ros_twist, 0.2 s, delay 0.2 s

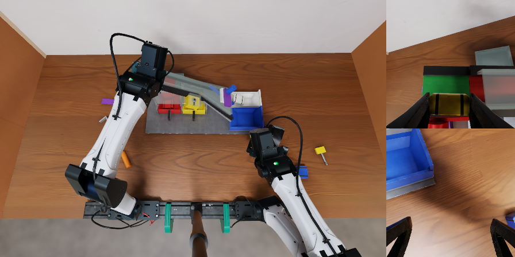R 239 -270 131, 49 -37 -79, -41 -90 17, 84. L 461 178 296, 69 28 -67, -4 -91 -42, 41. Camera 49 9 891, 32 1 -95, 0 -100 -1

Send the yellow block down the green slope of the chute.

right_twist: {linear: {x: -0.039, y: -0.088, z: -0.042}, angular: {x: -0.17, y: -0.25, z: -0.68}}
right_gripper: {position: 0.094}
left_twist: {linear: {x: 0.000, y: 0.000, z: -0.007}, angular: {x: 0.01, y: 0.02, z: -0.01}}
left_gripper: {position: 0.000}
